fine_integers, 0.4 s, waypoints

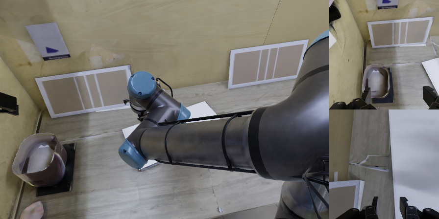R 570 10 129, 45 6 -89, -89 -12 -45, 40. L 379 327 429, 48 -3 -87, -4 -100 1, 88. Camera 3 6 787, 65 -11 -75, -20 -98 -3
57037,1047,12947,-20786,18147,-4322,3987,37948,32682,42944,30203,-585,7824,8758

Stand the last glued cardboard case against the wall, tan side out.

43594,-12751,7261,-21327,17389,-4145,3987,37949,32682,42944,30203,-585,7824,8760
